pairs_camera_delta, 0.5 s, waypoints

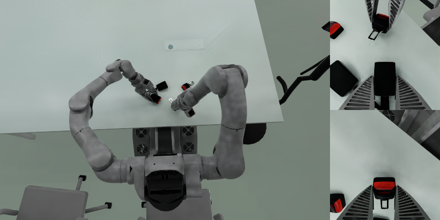R 72 -28 1298, -15 8 98, -80 58 -17, 49. L -75 -84 1343, 46 47 76, -45 86 -26, 48. Camera 1284, -1 -29 -96

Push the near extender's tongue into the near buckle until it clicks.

R: position x=-35 y=-6 z=+19 rotation rx=-0.2 ry=-7.3 rz=-25.0 grip=-44 | L: position x=+0 y=+0 z=+0 rotation rx=+0.1 ry=-0.1 rz=-0.1 grip=-44
